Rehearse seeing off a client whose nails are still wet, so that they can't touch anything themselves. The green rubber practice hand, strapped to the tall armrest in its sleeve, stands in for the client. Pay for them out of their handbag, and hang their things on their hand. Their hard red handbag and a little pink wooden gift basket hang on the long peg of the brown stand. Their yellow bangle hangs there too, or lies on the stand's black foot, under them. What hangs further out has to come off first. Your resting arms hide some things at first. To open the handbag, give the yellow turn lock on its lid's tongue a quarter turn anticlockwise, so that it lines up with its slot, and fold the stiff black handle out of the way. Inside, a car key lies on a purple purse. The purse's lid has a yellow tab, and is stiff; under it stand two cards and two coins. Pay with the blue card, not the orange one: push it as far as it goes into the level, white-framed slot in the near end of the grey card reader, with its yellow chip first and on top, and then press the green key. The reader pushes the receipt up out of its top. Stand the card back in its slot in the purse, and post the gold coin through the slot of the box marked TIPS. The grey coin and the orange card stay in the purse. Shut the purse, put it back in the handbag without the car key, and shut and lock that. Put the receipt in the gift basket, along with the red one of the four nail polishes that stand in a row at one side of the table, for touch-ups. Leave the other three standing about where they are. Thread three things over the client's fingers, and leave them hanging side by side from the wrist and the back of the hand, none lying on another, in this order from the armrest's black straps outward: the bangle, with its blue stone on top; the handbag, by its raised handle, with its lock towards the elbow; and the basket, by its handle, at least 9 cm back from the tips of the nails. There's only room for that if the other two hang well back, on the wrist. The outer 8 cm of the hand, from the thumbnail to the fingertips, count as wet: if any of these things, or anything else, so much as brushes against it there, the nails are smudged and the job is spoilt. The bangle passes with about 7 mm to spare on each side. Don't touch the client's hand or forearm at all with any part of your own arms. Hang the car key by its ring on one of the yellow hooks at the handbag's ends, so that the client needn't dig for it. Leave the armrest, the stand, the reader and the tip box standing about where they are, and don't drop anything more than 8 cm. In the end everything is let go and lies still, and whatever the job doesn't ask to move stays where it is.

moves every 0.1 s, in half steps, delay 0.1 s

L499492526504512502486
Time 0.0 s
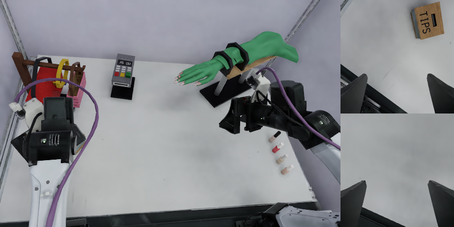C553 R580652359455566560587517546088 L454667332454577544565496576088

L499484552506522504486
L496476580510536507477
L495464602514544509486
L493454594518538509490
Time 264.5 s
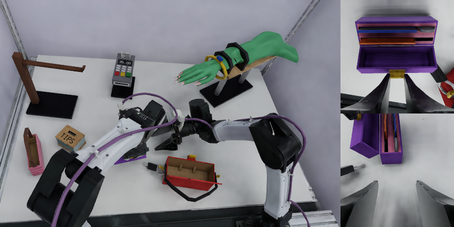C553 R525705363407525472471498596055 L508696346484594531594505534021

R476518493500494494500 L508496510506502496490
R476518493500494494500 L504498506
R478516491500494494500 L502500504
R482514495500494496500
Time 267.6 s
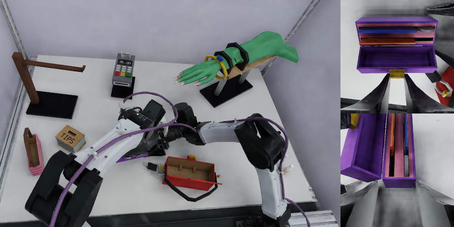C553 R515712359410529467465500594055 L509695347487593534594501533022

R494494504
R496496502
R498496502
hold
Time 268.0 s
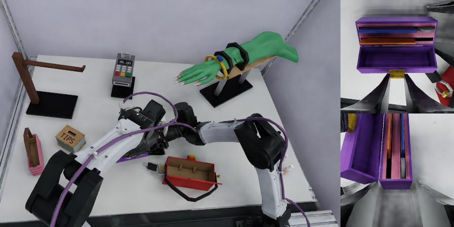C553 R515711359410528468466499594055 L509695347487593534594502533022

hold
hold
R500500498500500500460
R500500498500500500460
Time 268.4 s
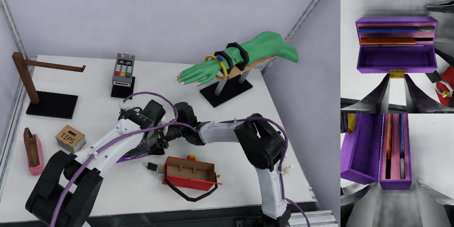C553 R515711359409528468466499594049 L509695347487593534594502533022

R500500498500500500460
R500500500500500500465
R500500500500500500465
R500500500500500500465
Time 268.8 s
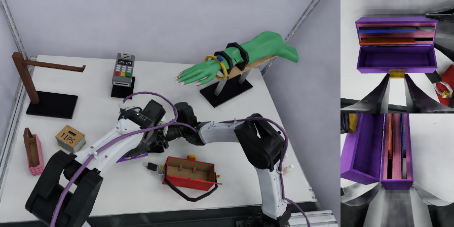C553 R514711359410528468466499594036 L509695347486593534594502533022

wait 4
L498494508494500496508
L493488518486500495500
L491484528480500493500
L488480535480500491500
R502500496 L488480539482500491500
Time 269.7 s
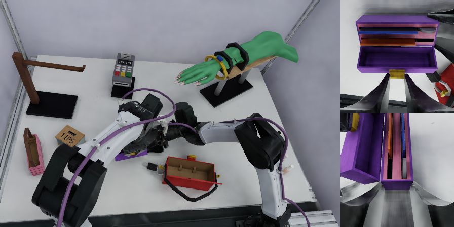C553 R514711360409529469468498595036 L508695349488596526594503534022

R502500494 L486480543486500491500
R504502490 L486484549486500493500
R506502490 L485490553488500493500
R505502488496496500490 L483496559490500493500
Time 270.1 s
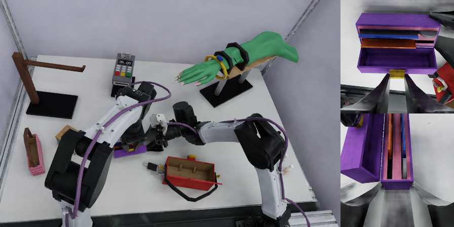C553 R514711361409529471469497595036 L507694352493599509594503533022

R505502488496494500490 L481502561492500492500
R503500486496494500490 L481508563494500494500
R503498486496494502490 L481516563494500494500
R501494488498494502490 L481522559494500496500
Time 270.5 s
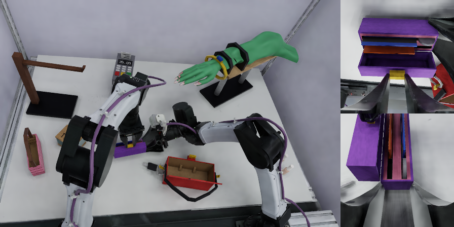C553 R515712361409530471469499595036 L506695357498600498594503533023

R500490490500494504490 L481528553492500494500
R500488490500494504490 L484532545492500494500
R500488492500496504490 L488534537492500496500
R498488496 L489532527492500496500
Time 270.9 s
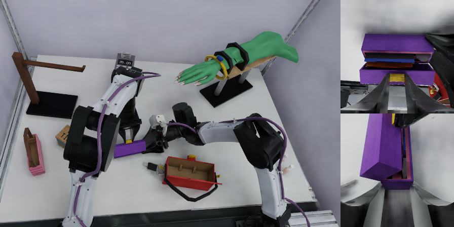C553 R515712359410529468467501594036 L504698363501600491594502533022

R498490502 L493522518
R496490506504502504490 L493518514496500498500
R496490508506502504490 L495518514496500498500
R494490510506504502490 L495520514494502496500
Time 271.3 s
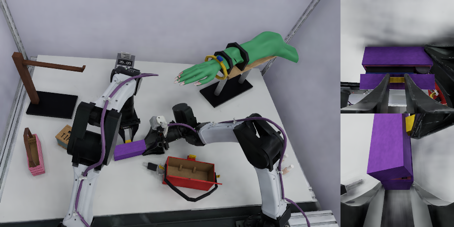C553 R515712358410528466465502594036 L503701364502599488594502533022

R494490510506504502490 L495524514494502496500
R494490510506504502490 L495520512496500496500
R494492510506504502490 L496514510
R496492510506504502490 L496508508
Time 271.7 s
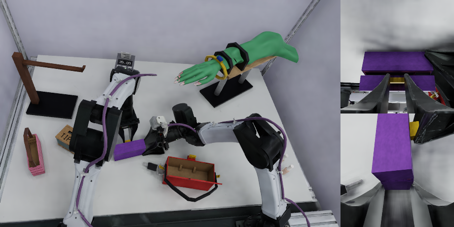C553 R515712358410528466465501594036 L503703365503599484594502533022

R496492510504504502490 L498506508
R498494510 L498506508
R498494510 L500506508
R498494508 L500506506
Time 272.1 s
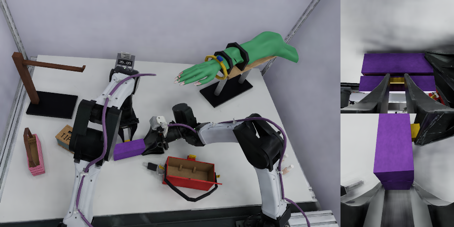C553 R515712358410528467465500594036 L503703365503599484594502533022

R498496508 L500506506
R500496506 L500504504
R500496506
R500494504
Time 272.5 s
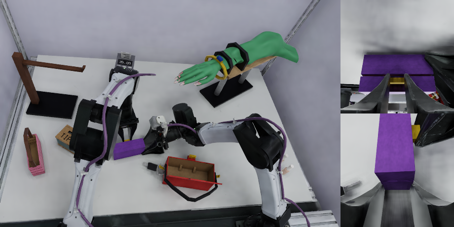C553 R515712359410528468466500594036 L503704366504599484594502533022

R500494504
R500494504
R500494504
R500496502
R500496502
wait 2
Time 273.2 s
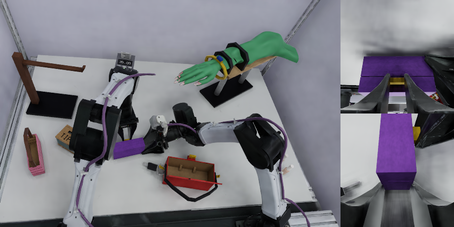C553 R515711359410528468466499594036 L502704366504599485594501533022

hold
hold
L502500496498500500516
L502500496498500500516
L502500496498500500513
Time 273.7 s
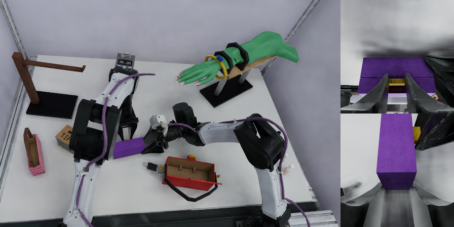C553 R514710359409527469467497594036 L502705367504599485594501533037

R504514498 L500496496
R506524496494500492490 L500494496
R506524494494500492490 L500494496
R506524494494500492490 L500494496
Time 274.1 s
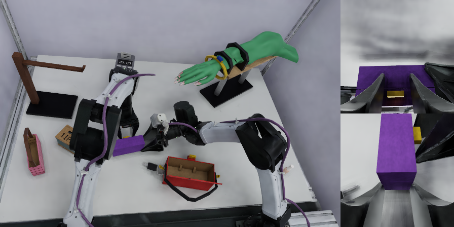C553 R514708360409526469467495594036 L502705367504599485594501533037

R506522496494500494490 L498474500
R504520496496500494490 L498454504
R504518498 L494438506502504500500
R502516498 L490434506502506500500
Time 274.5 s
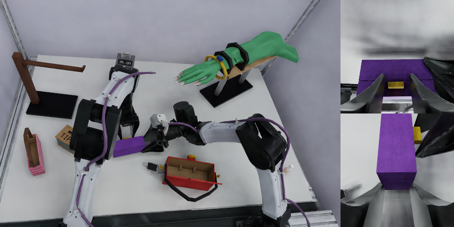C553 R514709359409527468467498594036 L503702367504599486594501533037

R502514500 L482446491506518498500
R500512502 L473452481510528494500
R500510502 L465456478518540491505
R498506502 L463446478525546489505
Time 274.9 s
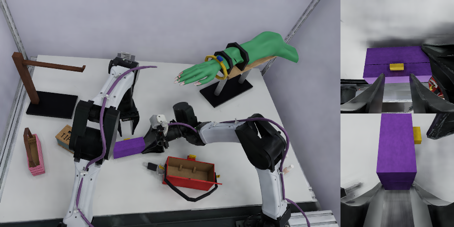C553 R515711359410528468466499594036 L501696367504599487596500527038

L469446487535552486506
R498496502 L478454495537554484500
R498496502 L484470497537556484500
R498496502 L488480501535558484500
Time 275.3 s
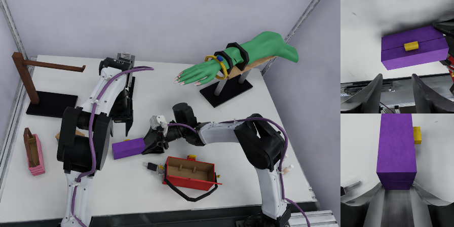C553 R515712359410529468466500594036 L496689361508600497600492503044

R498496502 L492488502537558482500
R498496504 L494488506539558482500
R498496502 L498486506541558482506
R498496502 L500484508541558482506
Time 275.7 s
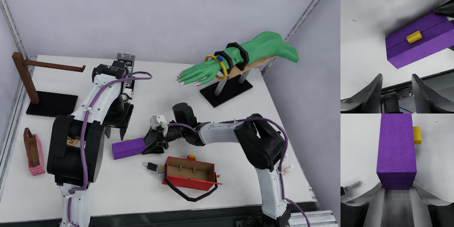C553 R515712359410529468466500594036 L494689358515599505597487478046

R498496502 L502482508541558482506
R498496502 L502482508541558482500
R498496502 L502480506541558482500
R498496502 L502476504541558482500
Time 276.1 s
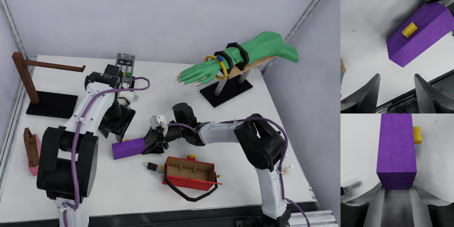C553 R515712359410529468466499594036 L493689355523597512589485456051

R498496502 L506474504543558482500
R498496502 L508476504543558482500
L510482504541558482500
L510486504539560480500
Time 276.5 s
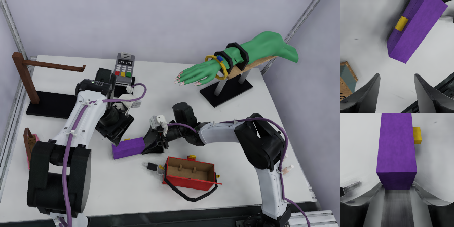C553 R515711359410529468466499594036 L492687353533593519575487435051

L512496503539560480500
L514504501539560480500
L518510499539558480500
L520510501539554482500
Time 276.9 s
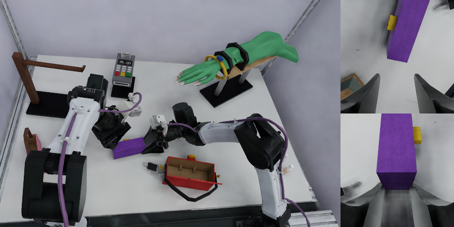C553 R514711359410529468466499594036 L491689350545587519554491416051

L520504507535544484500
L521502513529532487500
L523498517525522489500
L523500517519516489500
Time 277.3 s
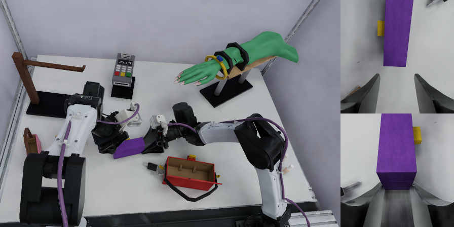C553 R514711359410529468466499594036 L492692349551584519540497408051

L523502513517512489500
L525502513515512489500
L525506511513510489500
L522502509512510491500
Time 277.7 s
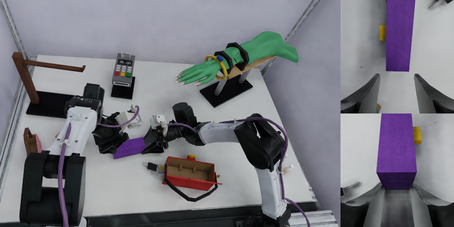C553 R514711359410529468466499594036 L493694350552583521538499408051

L520498507512510491500
L518496507510508492500
L518496505510508492500
L516496503508508492500
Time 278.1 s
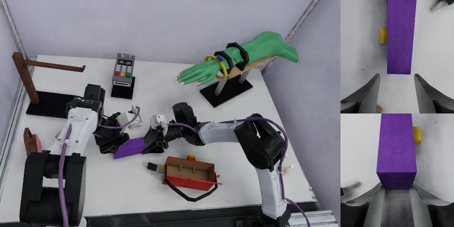C553 R514711359410529468466499594036 L493695351553582522538500407051

L516496503508508492500
L514496501508506494500
L512494503506504496500
L508494502506504498500
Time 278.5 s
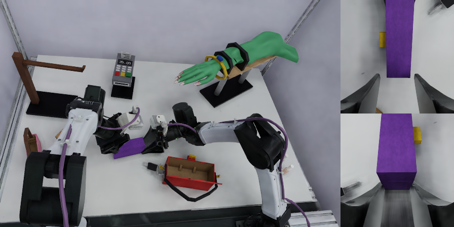C553 R514711359410529468466499594036 L495695350556580522535501406051

L502490504
L498492502
L498496500
hold
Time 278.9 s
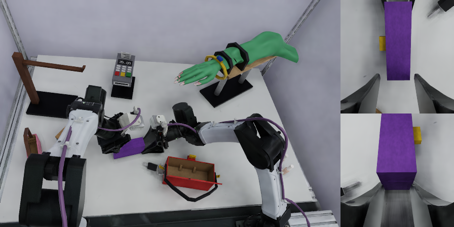C553 R514711359410529468466499594036 L495694351557579523534503406051

L496502500
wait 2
L506510502498498500500
L510516504
L514520505496498498500
L512520501
L510522502494498498500
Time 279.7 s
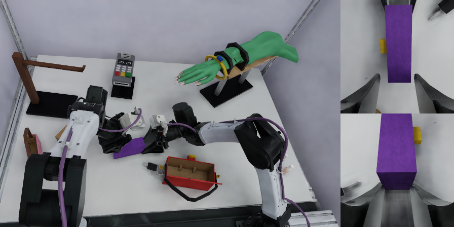C553 R514711359410529468466499594036 L497694352557579524533505406051

L512528501492498498500
L514532501492498498500
L516532501490498498500
L512528499492496498500
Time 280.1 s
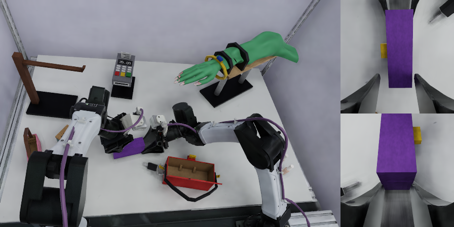C553 R514711359410529468466499594036 L498696352557579523532504405051

L508522500492496498500
L504520498494496498500
L504516498494496498500
L504516498492496500500
